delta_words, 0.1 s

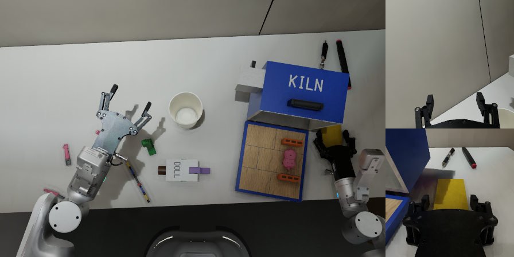R 386 848 144, -1 35 94, 100 0 1, 68. L -137 612 182, 44 -5 90, 88 20 -42, 70. Camera 866, -1 98 19, 100 1 0

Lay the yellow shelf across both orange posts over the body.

R right 1 down 3 away 16 tipaway 0 close 2 L right 0
